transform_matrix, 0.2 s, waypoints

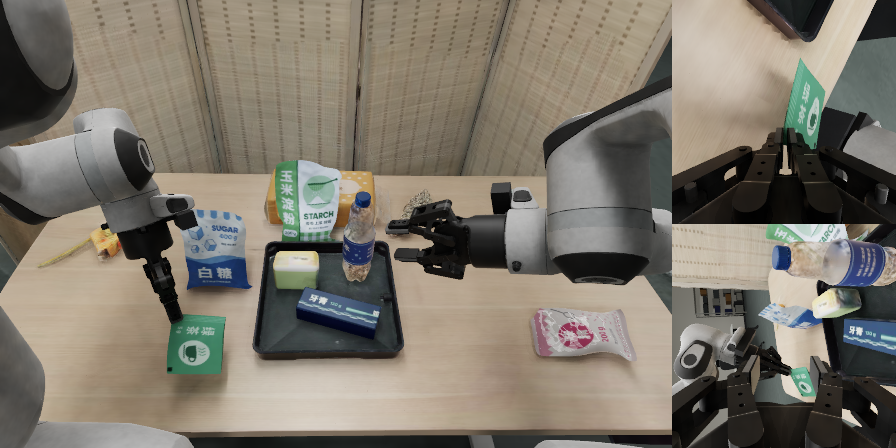R 383 -67 256, 29 88 -38, -12 -36 -93, 46. L 326 302 118, -46 -29 -84, -68 -49 55, 4. Camera -73 26 722, 72 1 -69, 5 -100 3
right matrix: 0.948 -0.120 0.295 0.383 -0.318 -0.356 0.879 -0.067 0.000 -0.927 -0.376 0.256; gripper: 0.046
left matrix: 0.568 -0.681 -0.463 0.326 -0.823 -0.489 -0.291 0.302 -0.029 0.546 -0.837 0.118; gripper: 0.004

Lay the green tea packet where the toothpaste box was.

right matrix: 0.948 -0.120 0.294 0.382 -0.318 -0.356 0.879 -0.067 -0.001 -0.927 -0.376 0.256
left matrix: 0.649 -0.603 -0.464 0.332 -0.761 -0.528 -0.378 0.268 -0.017 0.598 -0.801 0.137; gripper: 0.000
